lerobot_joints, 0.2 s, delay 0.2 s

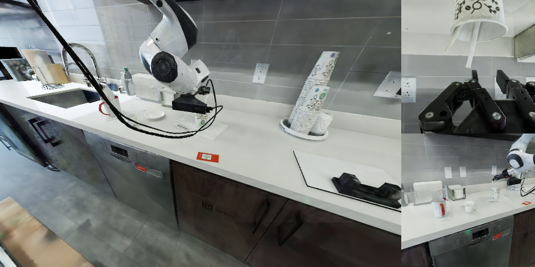R joints -34 21 20 -104 116 161 -134, 762 -193 188, 91 11 -40, -12 99 -1, 37. Camera 162 -456 359, 78 32 -53, 40 -91 4
{"j1.pos": -33.5, "j2.pos": 21.1, "j3.pos": 19.7, "j4.pos": -103.8, "j5.pos": 116.3, "j6.pos": 160.8, "j7.pos": -134.1, "grip.pos": 42}

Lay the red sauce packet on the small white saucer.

{"j1.pos": -37.6, "j2.pos": 12.5, "j3.pos": 16.8, "j4.pos": -114.4, "j5.pos": 93.8, "j6.pos": 151.3, "j7.pos": -123.8, "grip.pos": 94}
